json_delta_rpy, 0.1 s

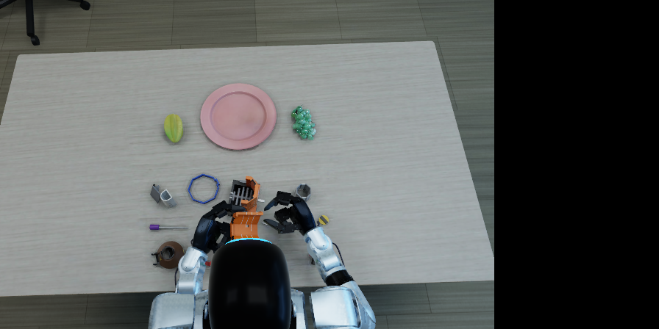R 235 -44 157, -7 89 44, 99 2 13, 21, tips -51 69 119, -49 95 126, -62 41 42. L 192 20 199, -6 -95 30, 99 -1 15, 79, tips 12 39 134, 14 130 131, 45 43 58. Camera -10 0 1082, 38 0 -92, -4 -100 -1

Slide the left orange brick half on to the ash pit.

{"right": {"position": {"x": 1.0, "y": -11.0, "z": -9.7}, "rotation": {"roll": -5.9, "pitch": -3.2, "yaw": 0.6}, "grip": 0.28}, "left": {"position": {"x": 11.0, "y": 3.2, "z": 16.9}, "rotation": {"roll": 4.9, "pitch": 0.1, "yaw": -0.2}, "grip": 0.38}}
